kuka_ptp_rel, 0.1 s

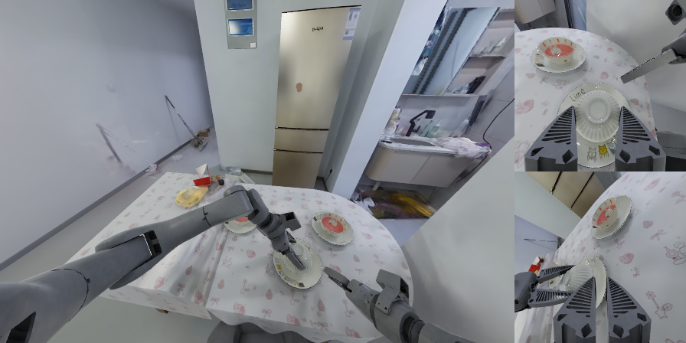R joints -116 -8 28 -145 81 -41 -13, 288 -245 85, 71 26 -66, -37 -66 -65, 24. L joints 12 28 62 -114 -19 65 -43, 366 -144 78, -7 -58 -81, -99 -5 12, 102. Base. Camera 48 24 696, 83 -1 -55, -1 -100 0

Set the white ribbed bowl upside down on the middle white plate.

R: GRIP(26.1)
L: PTP_REL {A1 -0.68, A2 -0.18, A3 1.27, A4 -1.09, A5 0.92, A6 0.83, A7 0.52}
L: GRIP(61.1)
